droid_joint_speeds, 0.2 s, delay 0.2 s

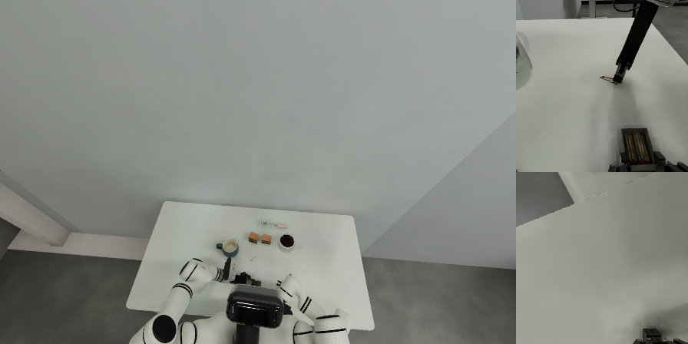R joints 11 113 -136 -101 3 85 259, 244 -191 9, 26 -12 -96, 43 90 1, 1. L joints -67 -122 -98 35 75 -68 158, 251 -17 16, -6 -78 -62, -100 8 1, 31. Camera -43 -13 1319, 62 -3 -79, -1 -100 3

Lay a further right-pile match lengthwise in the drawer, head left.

[0.33, -0.13, 0.00, -0.13, 0.44, 0.19, -0.58, 1.00, 0.00, 0.00, 0.00, 0.00, 0.00, 0.00, 0.00, 0.52]
